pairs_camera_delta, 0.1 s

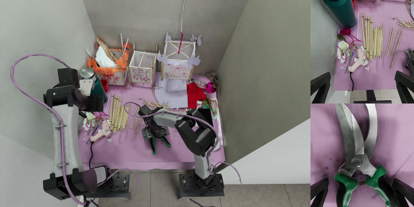R 1 185 965, -1 53 85, 96 -23 15, 88. L -276 3 732, -2 9 100, 100 2 2, 90. Camera 932, 1 -53 -85

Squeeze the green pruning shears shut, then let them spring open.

R: position x=-2 y=-6 z=-10 rotation rx=-0.1 ry=-0.4 rz=+0.2 grip=+1 | L: position x=+0 y=+0 z=+0
